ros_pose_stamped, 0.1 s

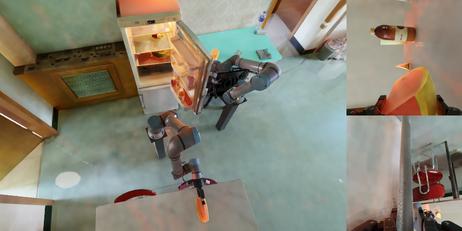R 68 -91 179, -59 64 -50, -74 -67 1, 33. L -706 369 100, -94 25 -23, 22 -6 -97, 76. Camera -668 588 1579, 42 -20 -88, -43 -90 0
right_pose: {position: {x: 0.0684, y: -0.0908, z: 0.1790}, orientation: {x: -0.792, y: 0.351, z: 0.458, w: 0.199}}
right_gripper: {position: 0.0333}
left_pose: {position: {x: -0.7059, y: 0.3686, z: 0.0999}, orientation: {x: -0.620, y: -0.477, z: 0.380, w: 0.493}}
left_gripper: {position: 0.0759}

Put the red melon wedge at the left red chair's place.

right_pose: {position: {x: 0.0684, y: -0.0908, z: 0.1790}, orientation: {x: -0.793, y: 0.350, z: 0.457, w: 0.199}}
right_gripper: {position: 0.0335}
left_pose: {position: {x: -0.7089, y: 0.3641, z: 0.0813}, orientation: {x: -0.619, y: -0.480, z: 0.381, w: 0.491}}
left_gripper: {position: 0.0752}
